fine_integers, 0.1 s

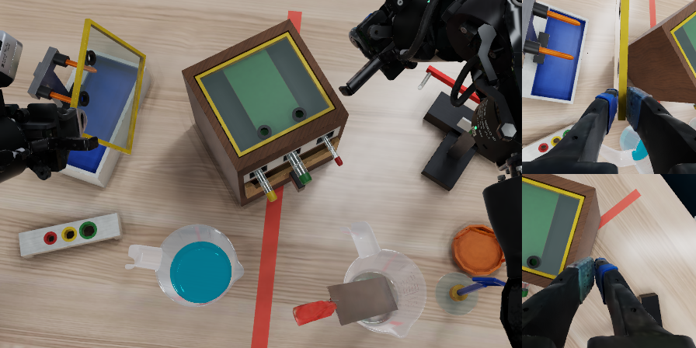R 468 -68 228, 34 45 -83, 80 -60 1, 0. L 345 207 211, 59 -31 -74, -4 -93 36, 5. Camera 132 -12 818, 28 4 -96, 13 -99 0
46811,-6762,22848,-24835,-12500,-7650,0,34468,20715,21139,26333,1105,8750,535

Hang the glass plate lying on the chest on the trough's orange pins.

46827,-6778,22855,-24844,-12493,-7656,0,35107,20922,20414,27731,-569,8540,0
